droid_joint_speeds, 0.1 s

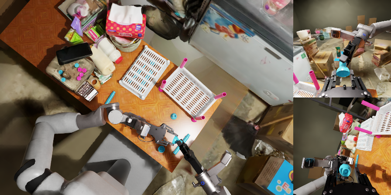R joints -6 60 -7 -111 117 46 14, 375 -120 268, 32 94 -14, 23 -22 -95, 46. L joints -17 34 42 -111 -30 11 -32, 369 -85 260, 22 -97 -8, -97 -21 -8, 35. Camera 346 38 1150, 11 8 -99, 60 -80 0

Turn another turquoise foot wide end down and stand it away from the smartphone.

[0.00, 0.00, 0.00, 0.00, 0.00, 0.00, 0.00, 0.44, 0.00, 0.00, 0.00, 0.00, 0.00, 0.00, 0.00, 0.60]
